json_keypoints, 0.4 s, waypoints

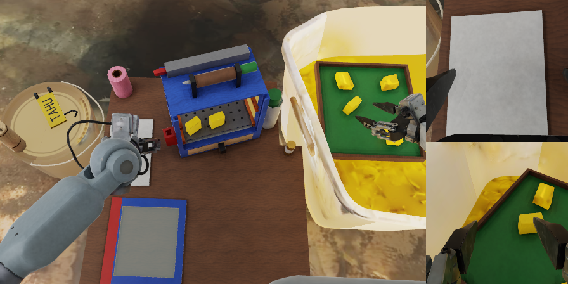R 541 -283 158, 63 51 -58, 63 -78 -1, 61. L 494 307 42, 53 11 -84, 4 -99 -10, 101. Camera 94 79 969, 40 1 -92, 4 -100 0
{"right": {"points": [465.3, -344.9, 227.2, 516.2, -251.8, 158.1, 566.6, -314.7, 157.5]}, "left": {"points": [431.0, 293.9, 142.8, 496.8, 247.0, 35.2, 491.4, 367.6, 47.9]}}

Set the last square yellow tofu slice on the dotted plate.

{"right": {"points": [517.0, -371.0, 173.2, 564.0, -276.4, 103.2, 617.6, -338.6, 103.2]}, "left": {"points": [430.8, 294.0, 142.5, 496.6, 247.2, 35.0, 491.2, 367.8, 47.7]}}
